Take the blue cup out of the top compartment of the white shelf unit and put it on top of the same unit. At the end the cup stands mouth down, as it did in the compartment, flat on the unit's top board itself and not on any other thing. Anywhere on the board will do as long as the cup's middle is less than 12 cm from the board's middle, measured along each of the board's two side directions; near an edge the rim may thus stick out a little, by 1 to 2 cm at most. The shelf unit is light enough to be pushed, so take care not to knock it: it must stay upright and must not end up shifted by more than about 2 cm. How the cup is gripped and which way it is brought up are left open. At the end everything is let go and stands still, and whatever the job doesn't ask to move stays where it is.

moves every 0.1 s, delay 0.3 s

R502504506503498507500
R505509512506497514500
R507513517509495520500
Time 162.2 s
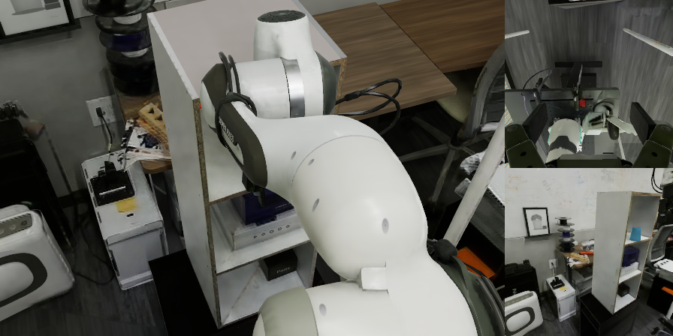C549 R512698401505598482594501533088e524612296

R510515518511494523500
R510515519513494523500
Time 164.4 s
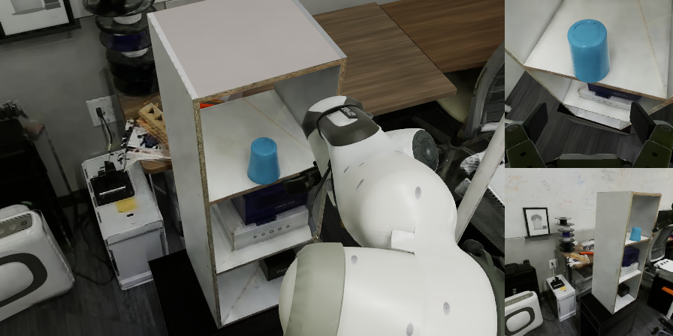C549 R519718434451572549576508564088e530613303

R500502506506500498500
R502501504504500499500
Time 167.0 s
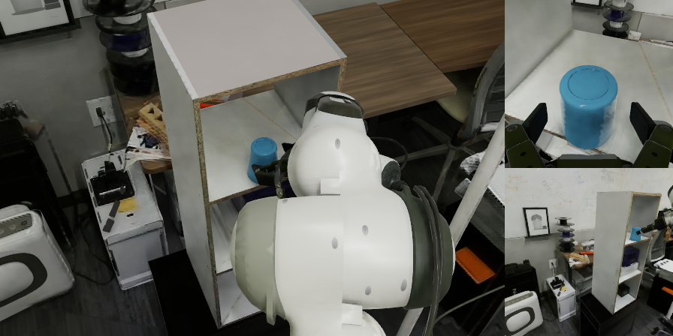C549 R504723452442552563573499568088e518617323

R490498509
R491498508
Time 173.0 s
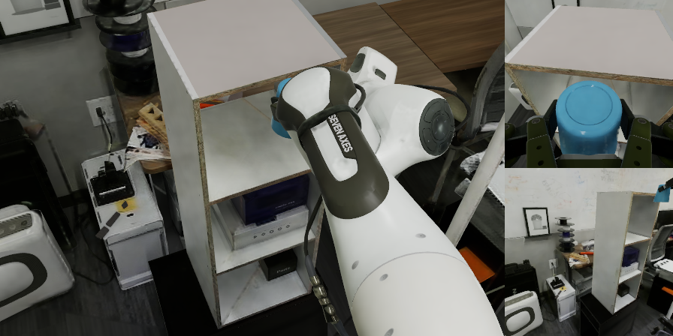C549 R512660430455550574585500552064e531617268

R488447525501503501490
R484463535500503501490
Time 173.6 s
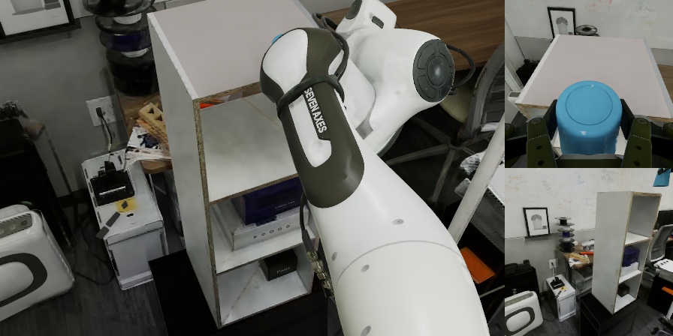C549 R509639436457549576587500549064e527616271

R483498546
R485496538
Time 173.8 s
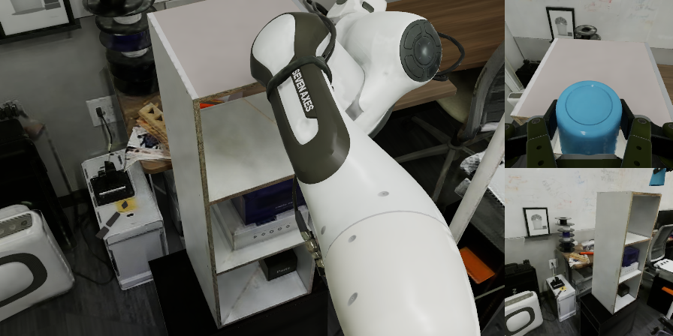C549 R507639442458551575587501549064e526614277

R483499539503502500490
R483500538503502501490
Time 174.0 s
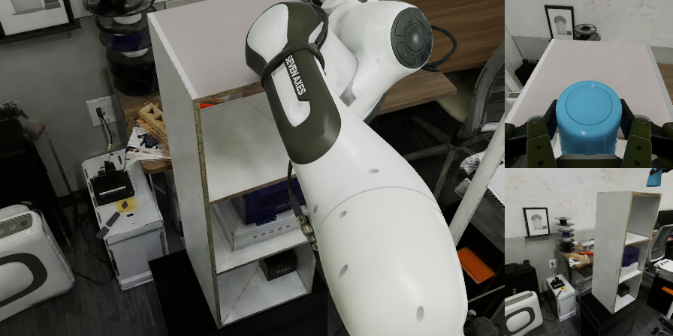C549 R505640447458552575587501549064e525613282

R483501536503502501490
R485500531503501501490
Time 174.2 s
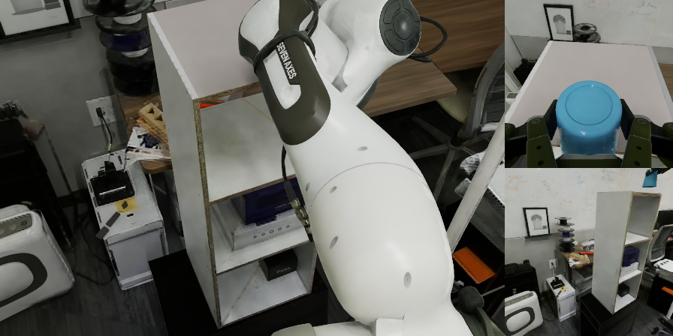C549 R503640452458552574587501549064e524613288

R488502526503501502490
R491502520503501502490
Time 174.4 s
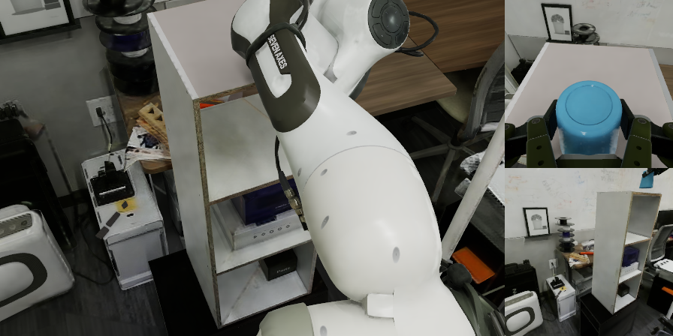C549 R501642457459553574587500548064e523612293

R492502516504501502490
R493501513504501502490
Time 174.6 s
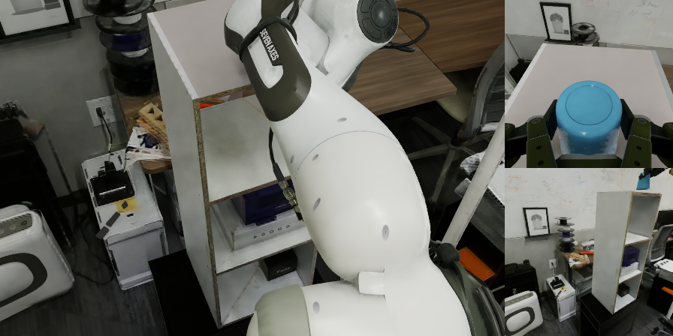C549 R499643461459553574588500548064e523612297

R494499510505500501490
R495499507505500501490
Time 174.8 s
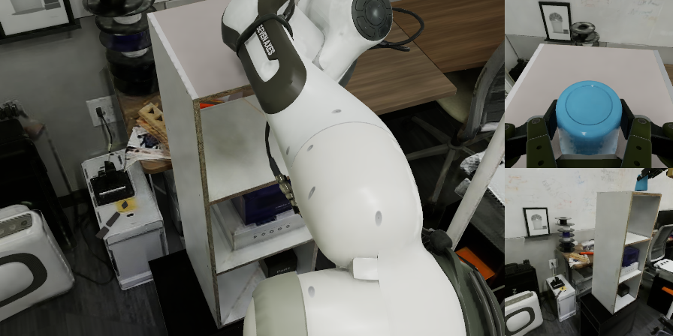C549 R498645464459554574588501548064e522612300

R496499505505500500490
R497501504505500500490
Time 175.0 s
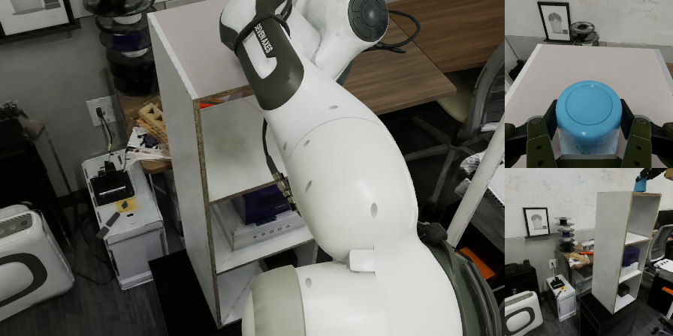C549 R498647465459553574588502547064e522612301

R497502503504500500490
R497502502504500500490
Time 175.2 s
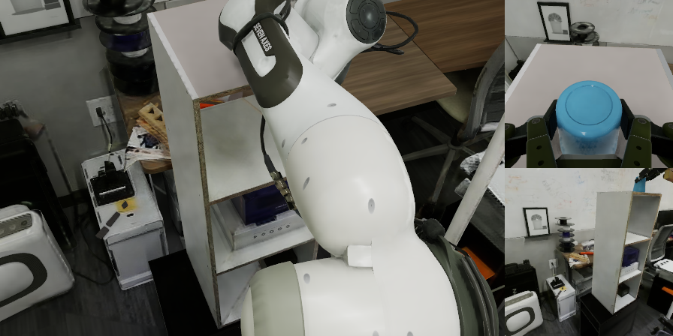C549 R497647466459553574588502547064e522613302

R498502502503500500490
R498502502503500500490
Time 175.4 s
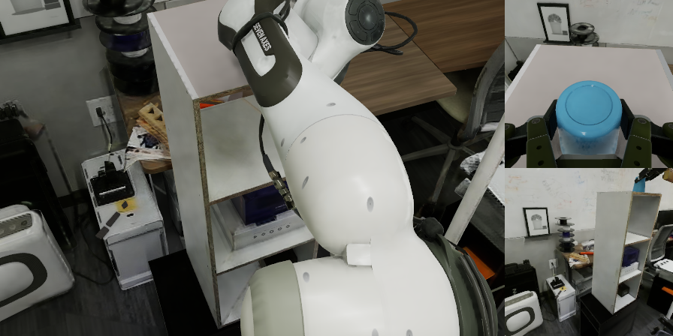C549 R497648466459553575588502547064e521613303

R498502501503500500490
R498502501503500500490
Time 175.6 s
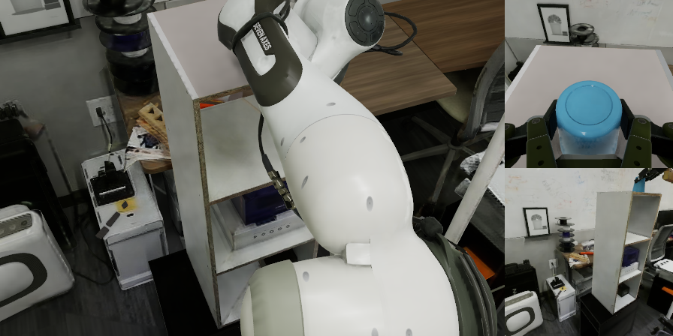C549 R497648467459552575588502547064e521613303

R498502501503500500490
R498502501
R499502499
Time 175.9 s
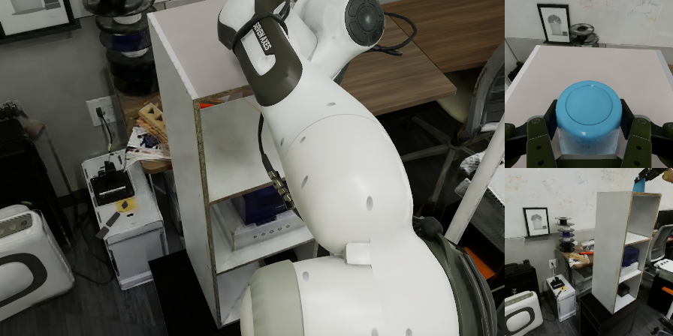C549 R497648467459552575588502547064e521613303

R500502498
R501501497
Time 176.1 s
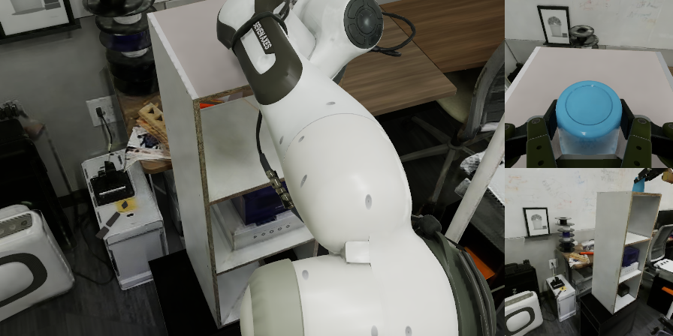C549 R497648467459551576588501547064e521613303

R501501497
R501501497
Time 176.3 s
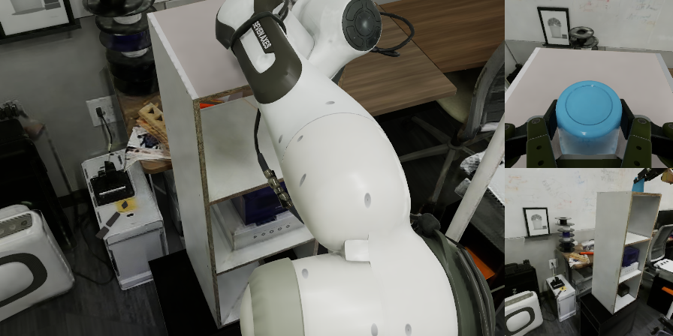C549 R496648468459550576588500547064e521613304

R501501497
R501501497
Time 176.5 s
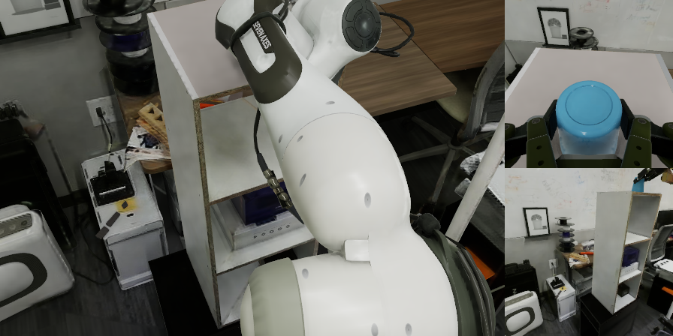C549 R496648468459550576588500547064e521613303

R501501497
R501501497
R500501497
R500501498
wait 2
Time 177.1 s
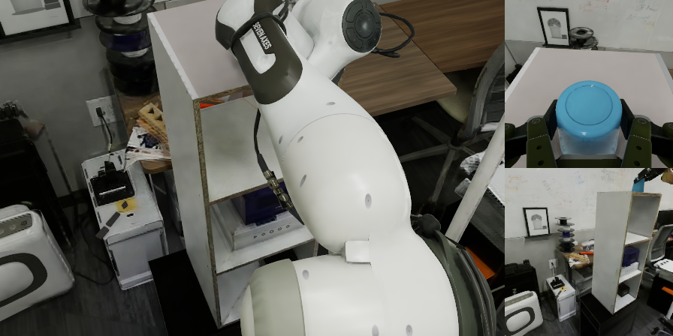C549 R497648467459550576588500547064e522613303

R500501500500499500525
R500501500500499500525
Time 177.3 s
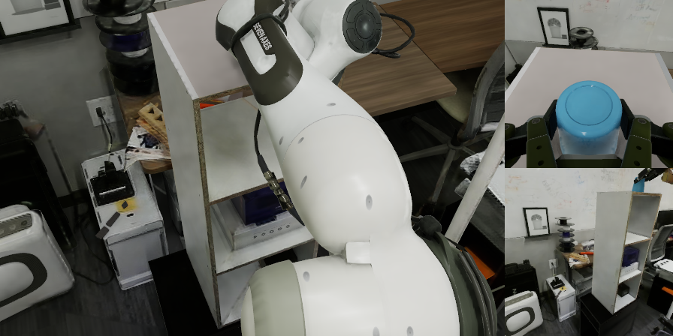C549 R497648467459550576588500547064e522613303

R500501500500499500525
R499498501500500500518
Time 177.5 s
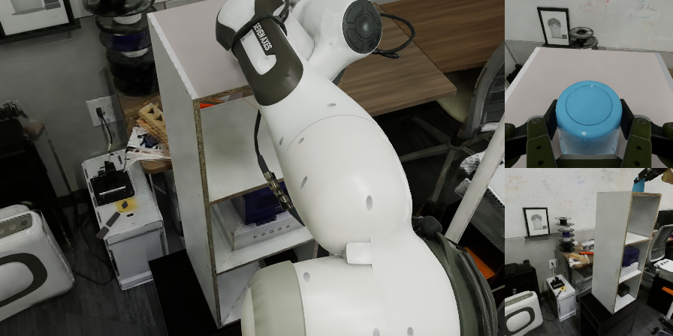C549 R497648467459550576588500547064e522613303

R498493502501500500509
R498491502
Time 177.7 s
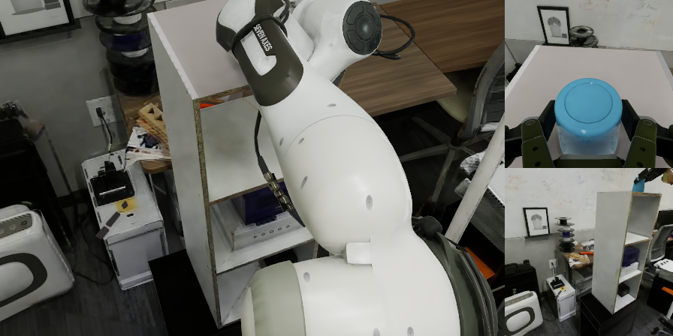C549 R497649467459551576588500547074e522613303

R498492502
R498493502
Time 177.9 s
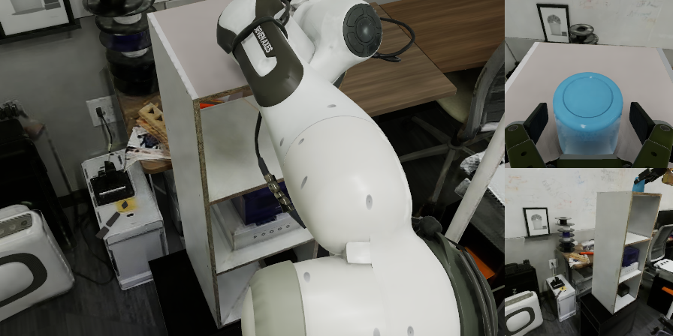C549 R497650466459551576588500547088e522613303

R499495503
R499497503
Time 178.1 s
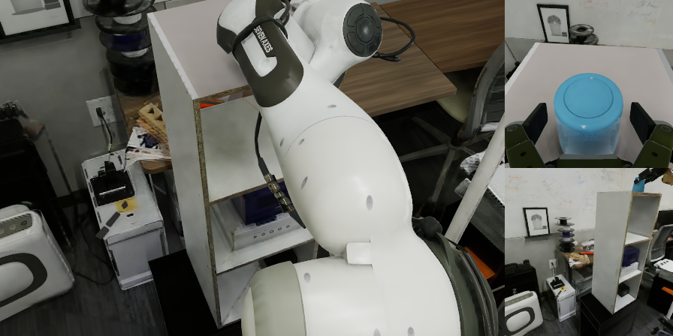C549 R497650466459551576588500547088e522613302

R499499502
R499501502
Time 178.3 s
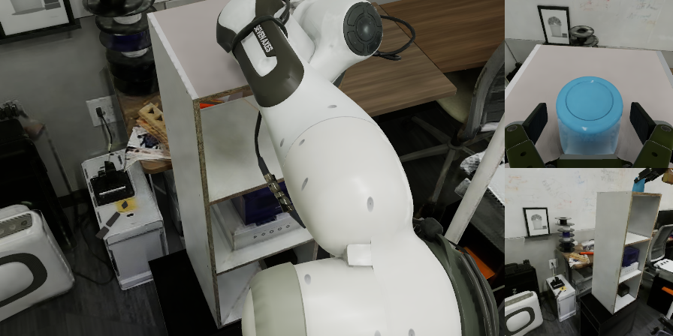C549 R497648466459550576588500547088e522613302

R505501494
R510499485
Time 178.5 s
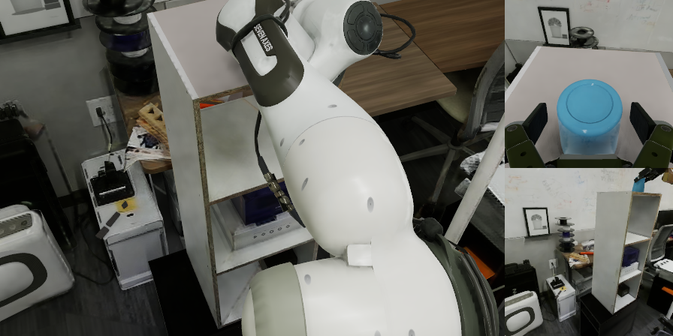C549 R497648466459550576588500547088e522613302

R517498472
R524498459
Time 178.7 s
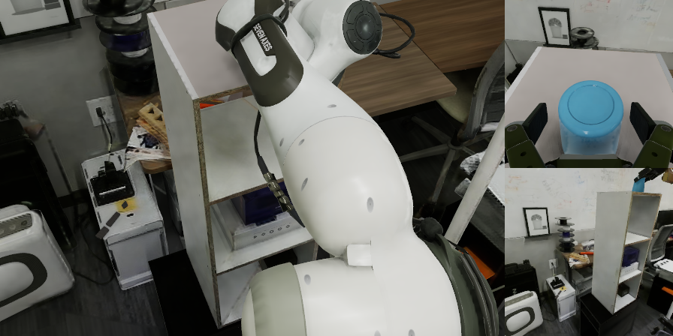C549 R496648466459550576588500548088e522613302

R525500453
R525502448
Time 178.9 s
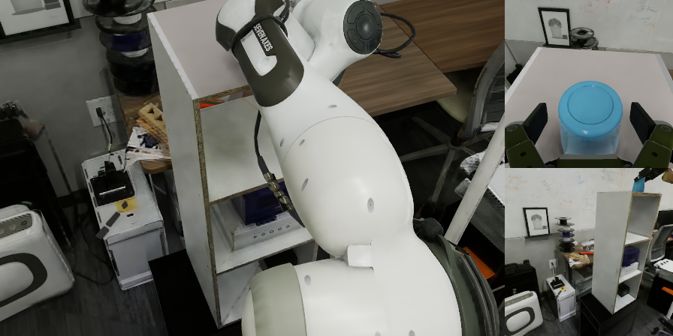C549 R497647466459550577588500547088e522612301

R523504450
R520507453
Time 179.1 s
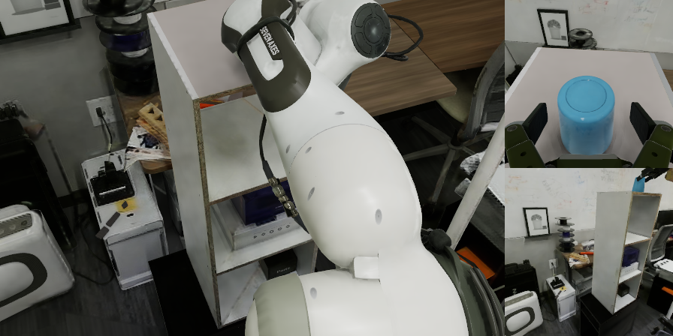C549 R500646463460549577589500547088e523612298

R517508459
R513509467
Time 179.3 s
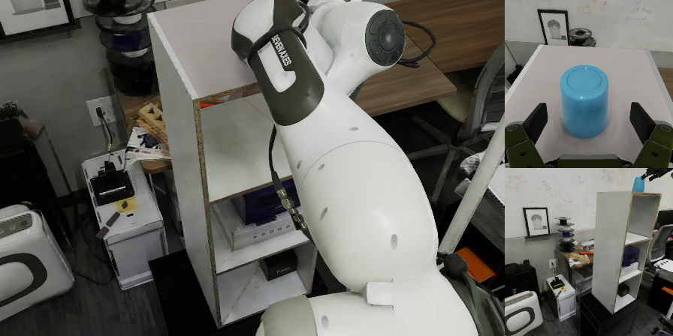C549 R503644457460549577589500546088e524612292

R511509472
R510509476
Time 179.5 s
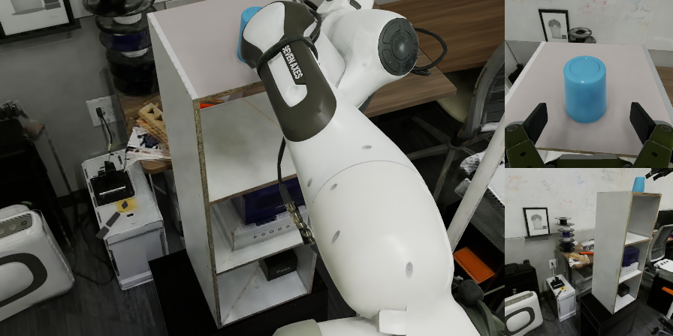C549 R506644452459549577589500546088e525613287

R509509479
R509509480
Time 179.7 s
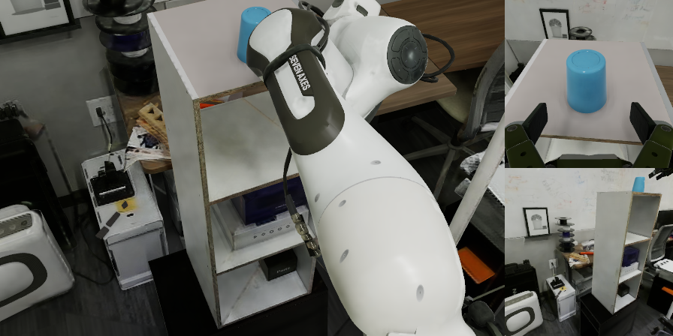C549 R508644448459549577589501546088e526613283

R509509481
R509508481
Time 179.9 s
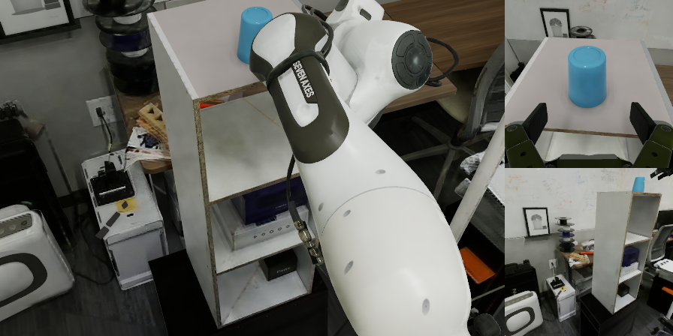C549 R508644446459549577589501546088e526614281

R509508481
R508508484
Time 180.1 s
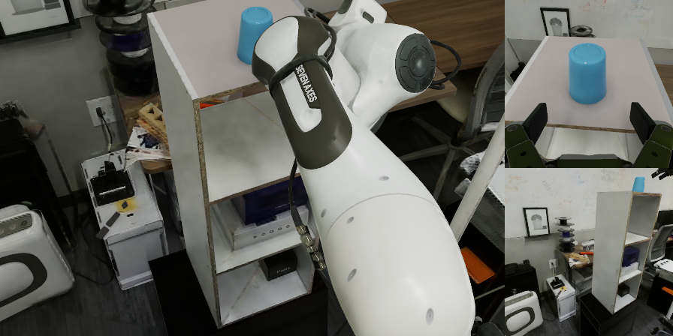C549 R509644445459549577589501546088e527614279

R506508487
R505508489
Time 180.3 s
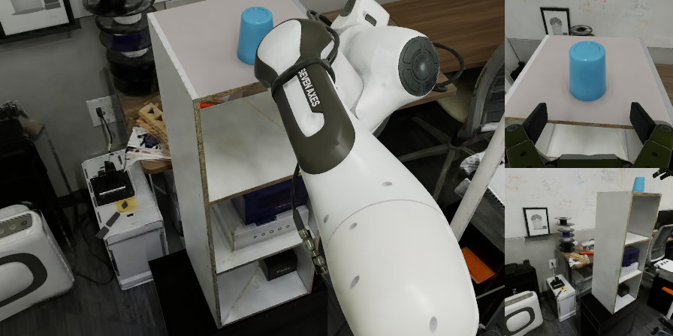C549 R510644443459549577589501546088e527614278

R504508491
R504508491
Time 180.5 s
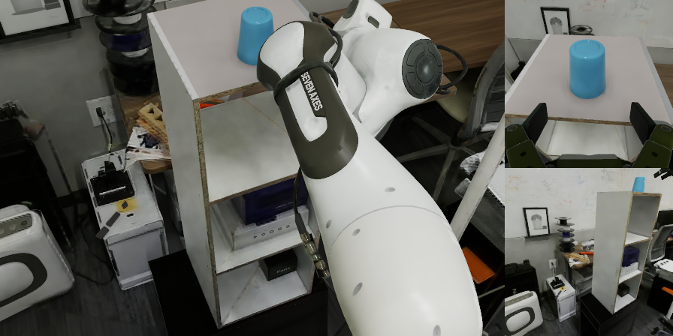C549 R510644442459549577589501546088e527614277

R504506492
R503504494
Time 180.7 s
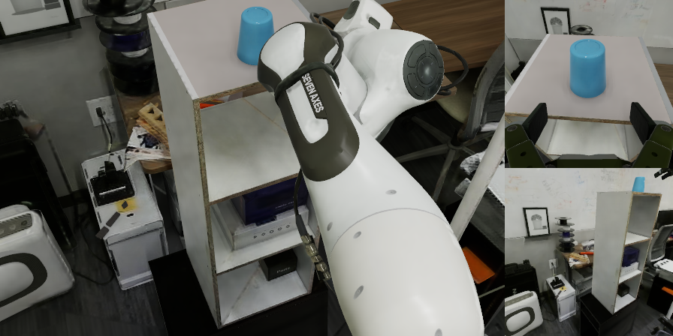C549 R511644442459549577589501547088e527615276

R501502497
hold
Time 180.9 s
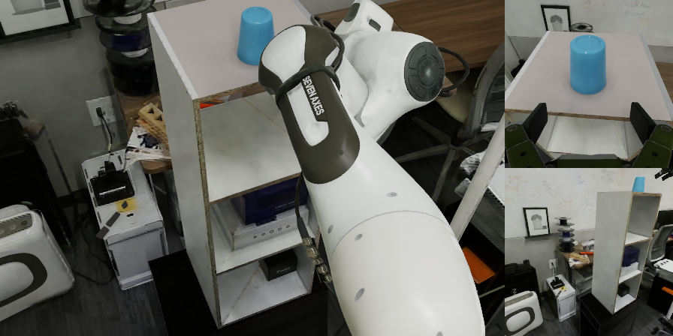C549 R511645441459550577588500547088e527615275

hold
hold
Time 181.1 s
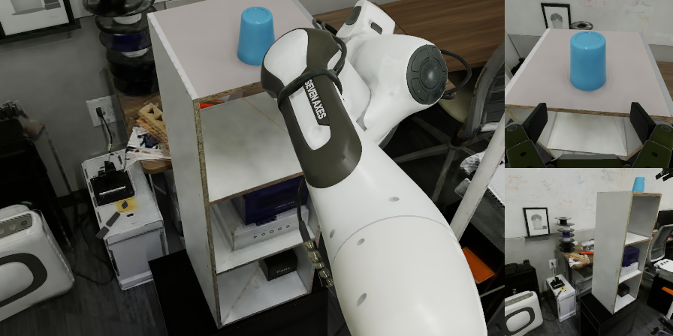C549 R512646440459550576588500547088e527615275

hold
hold
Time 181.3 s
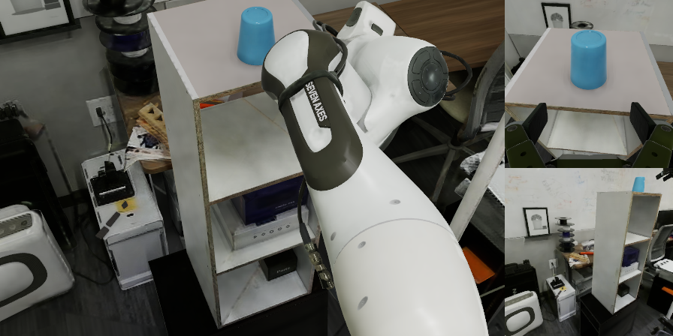C549 R512646439459550576588500547088e527615274

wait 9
R500498501
R500498501
R500498501
R500498501
R500498501
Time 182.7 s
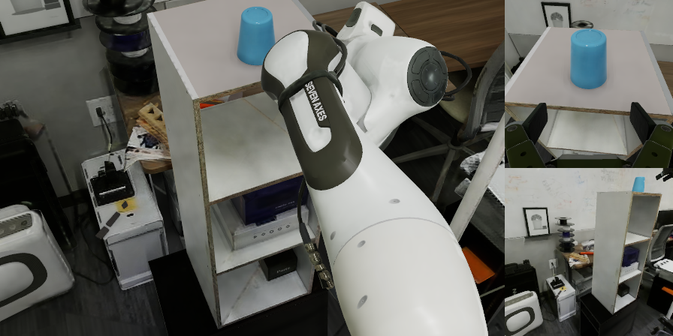C549 R512646439459550576588500547088e527615274

R500498501
hold
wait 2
